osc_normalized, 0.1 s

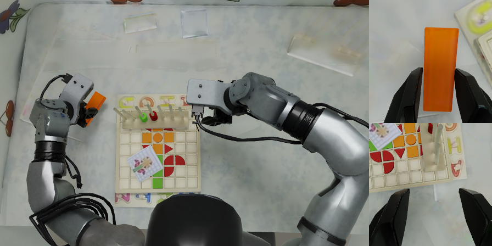R 289 17 158, -2 54 -84, 99 -8 -8, 49. L 307 323 56, 29 -17 -94, -50 -87 1, 32. Camera 132 -13 876, 17 10 -98, 4 -99 -10

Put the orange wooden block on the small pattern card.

[0.000, 0.000, 0.000, 0.000, 0.000, 0.000, -0.21, -0.068, -0.047, 0.003, -0.007, 0.001, -0.035, 1.00]
